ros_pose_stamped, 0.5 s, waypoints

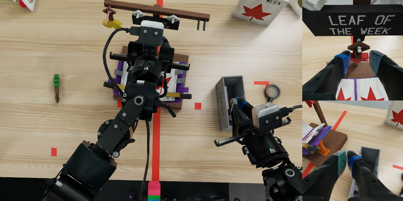R 276 -177 181, 87 32 -38, 32 -95 -7, 0. L 413 2 196, 85 -13 -52, -15 -99 1, 27. Camera 132 7 822, 22 0 -98, 1 -100 0
right_pose: {position: {x: 0.2756, y: -0.1773, z: 0.1806}, orientation: {x: -0.823, y: -0.115, z: -0.543, w: 0.119}}
right_gripper: {position: 0.0000}
left_pose: {position: {x: 0.4133, y: 0.0021, z: 0.1957}, orientation: {x: 0.869, y: -0.061, z: 0.490, w: 0.040}}
left_gripper: {position: 0.0269}

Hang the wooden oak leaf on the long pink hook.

right_pose: {position: {x: 0.2755, y: -0.1773, z: 0.1805}, orientation: {x: -0.824, y: -0.115, z: -0.543, w: 0.119}}
left_pose: {position: {x: 0.3744, y: 0.0456, z: 0.1992}, orientation: {x: 0.836, y: -0.202, z: 0.509, w: -0.003}}
left_gripper: {position: 0.0281}
